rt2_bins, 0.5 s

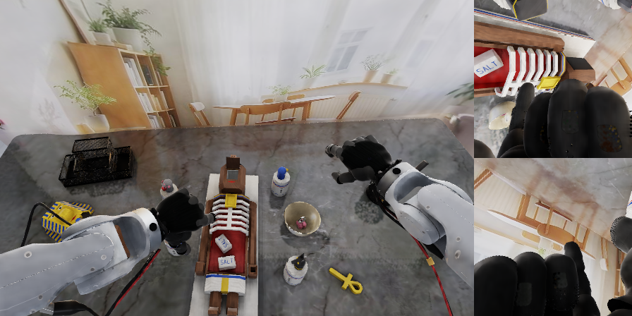R 547 -270 168, 32 40 -86, -93 -5 -37, 41, tips -22 -125 218, -7 -168 203, -6 -114 116, 1 -118 100, 4 -112 83. L 396 91 120, -3 -8 -100, 85 -53 2, 62, tips -38 127 202, -27 205 195, -14 134 98, -5 130 90, 3 129 80. Camera 98 -12 714, 66 -1 -75, -1 -100 0

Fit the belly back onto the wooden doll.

0 128 128 128 128 128 128 140 128 128 128 128 128 128 128 128 128 128 128 128 128 128 128 132 171 130 124 130 156 78 128 128 128 128 128 128 128 128 128 128 128 128 128 128 128
